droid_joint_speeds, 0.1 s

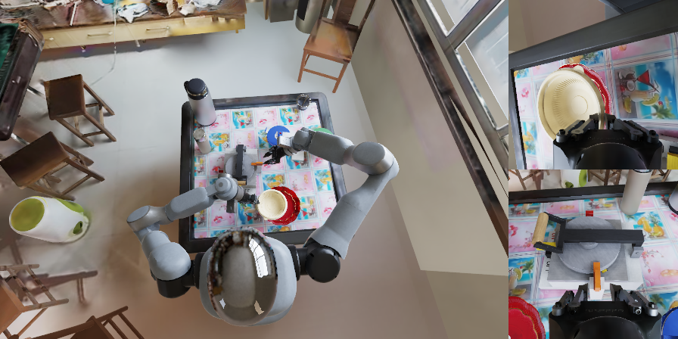R joints -140 -54 66 87 72 -2 -34, 499 -112 167, 6 57 -82, 99 -11 0, 34. L joints 29 -53 36 -118 37 -26 71, 281 -60 138, -6 -47 -88, 13 87 -48, 12. Camera 19 -27 1361, 34 -2 -94, -8 -100 0

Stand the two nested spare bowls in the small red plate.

[0.00, 0.00, 0.00, 0.00, 0.00, 0.00, 0.00, 0.65, -0.09, -0.41, 0.10, 0.35, 0.03, -0.04, 0.00, 1.00]
